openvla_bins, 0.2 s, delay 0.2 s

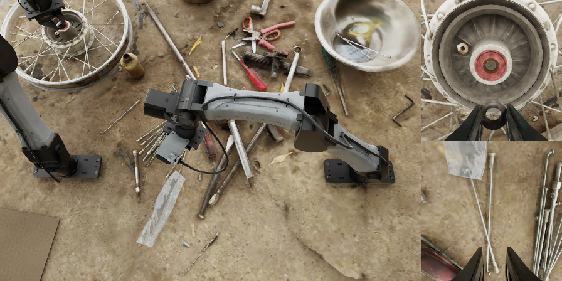R -81 10 736, -19 43 88, -88 -48 5, 22. L -470 -362 782, -3 21 98, 90 -43 12, 25. Camera 767, -1 -29 -96

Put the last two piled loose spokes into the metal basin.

129 130 135 129 131 128 56 128 128 131 128 128 127 54
